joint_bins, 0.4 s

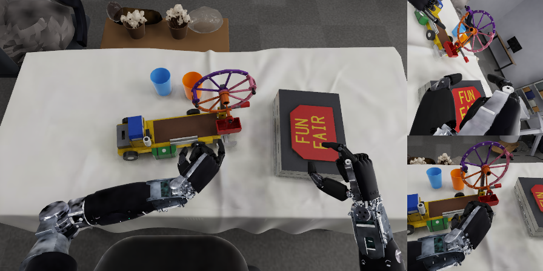R joints 10 -35 -11 -124 14 -5 3, 322 -283 201, 77 60 -22, 51 -38 77, 44, tips 28 8 146, 17 73 142, 2 26 75, -14 30 76, -32 34 79. L joints -51 25 -62 -101 -116 6 -41, 385 -23 110, 93 -5 -37, 8 -94 34, 85, tips -16 -5 142, -7 100 136, 6 33 70, 22 35 69, 39 39 69. Camera 112 -23 772, 42 0 -91, -1 -100 0

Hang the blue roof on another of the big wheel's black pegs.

128 128 128 128 128 128 128 129 128 128 128 128 128 128 128 128 128 128 128 128 128 128 128 144 132 155 109 146 115 121 221 128 128 128 128 128 128 128 128 128 128 128 128 128 128 128
